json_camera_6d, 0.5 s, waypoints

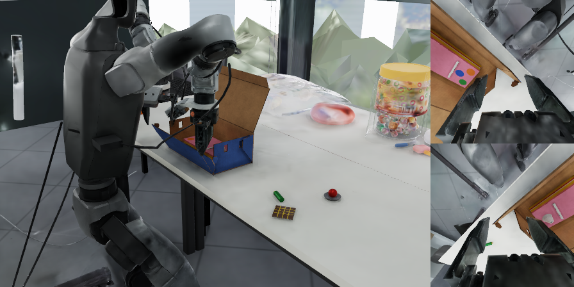R -25 7 1043, -1 93 35, 16 -35 92, 63. L -152 -60 1213, -1 93 36, -98 -9 19, 64. Camera 479, -1 -93 -37
{"right": {"position": [-0.025, 0.007, 1.043], "rotation": [-0.987, -0.064, 0.148, 0.161, -0.349, 0.923], "gripper": 0.063}, "left": {"position": [-0.152, -0.060, 1.213], "rotation": [-0.210, 0.353, -0.912, -0.978, -0.087, 0.191], "gripper": 0.064}}

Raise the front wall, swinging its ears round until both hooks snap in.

{"right": {"position": [-0.012, 0.025, 1.058], "rotation": [-0.994, -0.041, 0.102, 0.110, -0.356, 0.928], "gripper": 0.064}, "left": {"position": [-0.144, -0.044, 1.231], "rotation": [-0.252, 0.358, -0.899, -0.968, -0.096, 0.234], "gripper": 0.060}}
